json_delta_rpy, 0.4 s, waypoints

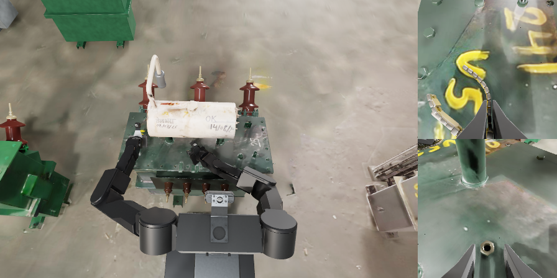R 486 142 16, 55 65 -52, 74 -67 -7, 30. L 553 428 24, 61 3 -79, 2 -100 -2, 6. Camera -93 44 1251, 47 -1 -88, 2 -100 2

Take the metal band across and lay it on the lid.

{"right": {"position": {"x": 3.1, "y": 4.2, "z": -9.0}, "rotation": {"roll": 0.2, "pitch": -0.2, "yaw": 0.2}}, "left": {"position": {"x": -0.9, "y": 0.3, "z": -7.3}, "rotation": {"roll": 0.0, "pitch": 0.2, "yaw": 0.0}, "grip": 0.00}}
